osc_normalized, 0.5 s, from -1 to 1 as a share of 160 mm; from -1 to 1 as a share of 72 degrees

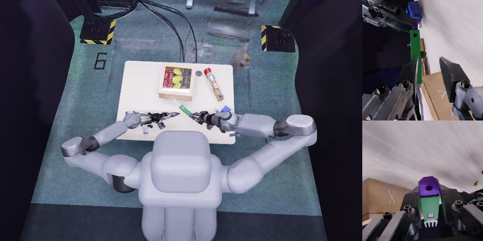R 405 -56 87, 33 66 -68, -83 55 13, 25. L 410 37 91, 28 -91 -31, 4 33 -94, 27. Camera -40 0 1374, 30 1 -95, 4 -100 0

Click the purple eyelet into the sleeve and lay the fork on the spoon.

[0.267, -0.331, 0.121, -0.057, 0.029, -0.116, 1.00, -0.017, 0.050, 0.017, 0.000, 0.000, 0.000, 0.37]
